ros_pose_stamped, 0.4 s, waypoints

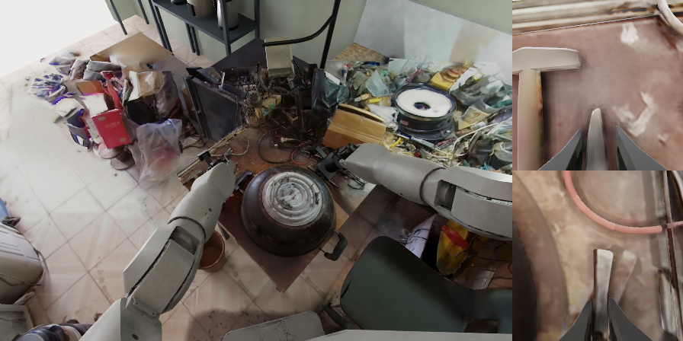R 659 -309 6, 31 30 -90, 60 -80 -6, 14. L 724 121 17, 44 23 -87, 45 -90 -1, 26. Base. Head -12 58. Camera 170 46 915, 52 -10 -85, -22 -98 -2
right_pose: {position: {x: 0.6586, y: -0.3087, z: 0.0058}, orientation: {x: -0.928, y: -0.301, z: -0.199, w: 0.095}}
right_gripper: {position: 0.0136}
left_pose: {position: {x: 0.7241, y: 0.1208, z: 0.0167}, orientation: {x: -0.941, y: -0.219, z: -0.250, w: 0.064}}
left_gripper: {position: 0.0256}
base: {forward: 0.0000, left: 0.0000, turn_left: 0.000}
head: {pan: -0.211, tilt: 1.011}

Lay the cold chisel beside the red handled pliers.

right_pose: {position: {x: 0.6473, y: -0.2972, z: 0.0151}, orientation: {x: -0.928, y: -0.304, z: -0.190, w: 0.103}}
right_gripper: {position: 0.0000}
left_pose: {position: {x: 0.7229, y: 0.1120, z: 0.0489}, orientation: {x: -0.942, y: -0.217, z: -0.249, w: 0.051}}
left_gripper: {position: 0.0247}
base: {forward: 0.0000, left: 0.0000, turn_left: -0.001}
